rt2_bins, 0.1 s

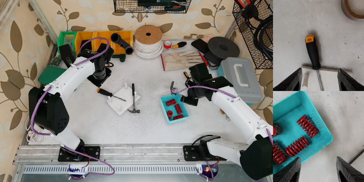R 248 -211 127, 31 22 -92, 92 -30 24, 45. L 340 205 143, 25 19 -95, 79 -61 9, 46. Camera -114 -4 840, 49 3 -87, 0 -100 -4

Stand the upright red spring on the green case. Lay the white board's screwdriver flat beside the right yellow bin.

0 122 136 129 125 138 149 134 134 123 117 124 127 130 129
